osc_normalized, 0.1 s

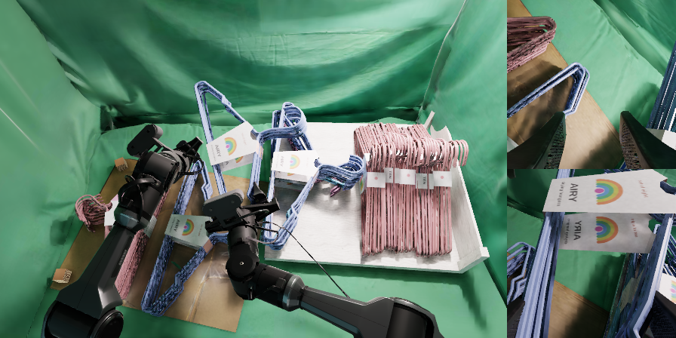R 357 98 252, 92 15 -36, 25 -94 24, 78. L 439 236 280, 66 13 -74, 57 -72 39, 39. Camera 2 3 910, 54 8 -84, 3 -100 -8

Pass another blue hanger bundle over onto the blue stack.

[-0.020, 0.052, -0.014, -0.028, -0.032, 0.029, 0.26, 0.010, 0.010, 0.034, -0.022, -0.015, 0.028, 0.20]
